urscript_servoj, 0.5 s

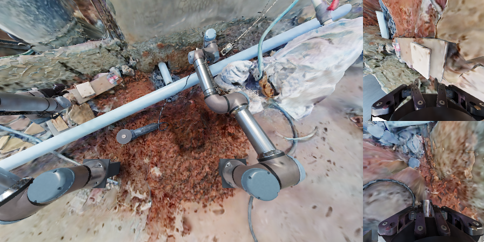R joints -74 -192 17 -79 80 104, 983 -333 229, 30 -10 -95, 95 4 29, 19. L joints 121 -40 106 -195 -117 -24, 603 813 311, 72 -8 -69, -48 66 -58, 50. Camera 136 -104 1029, 27 0 -96, 0 -100 0
servoj([-1.2909, -3.3524, 0.2908, -1.3793, 1.3934, 1.8115]) # right
rq_move(199) # right
servoj([2.1190, -0.7035, 1.8469, -3.4047, -2.0357, -0.4188]) # left
rq_move(110) # left

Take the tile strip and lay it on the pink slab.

servoj([-1.1773, -3.2804, 0.4527, -1.5918, 1.4755, 1.2525]) # right
rq_move(255) # right
servoj([2.1046, -0.8190, 1.9243, -3.3720, -2.0266, -0.4312]) # left
